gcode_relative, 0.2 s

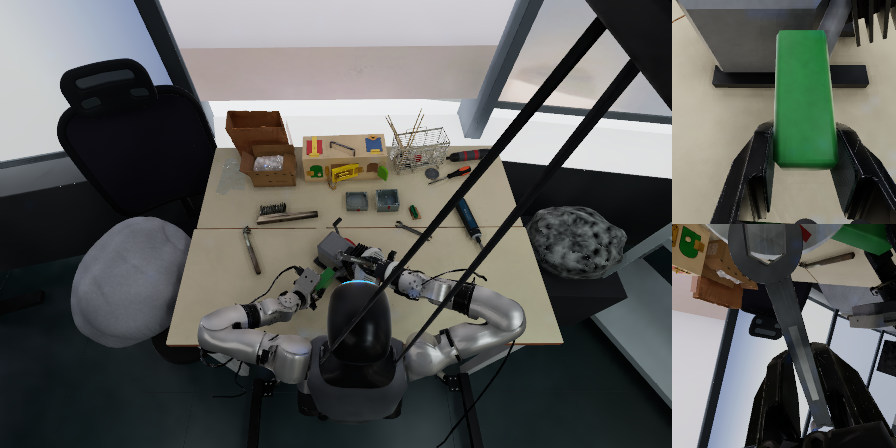R 244 -16 236, 53 73 -43, -81 29 -51, 14. L 237 104 77, 61 -48 -63, -62 -79 0, 30. Camera -153 33 1061, 53 2 -85, 3 -100 -1

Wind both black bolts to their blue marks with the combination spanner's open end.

T1 G91 G1 X-0.9 Y1.1 Z-1.1 A-0.6 B-0.5 C0.3 S0.0
T2 G91 G1 X0.0 Y0.0 Z0.0 A0.0 B0.0 C0.0 S0.0
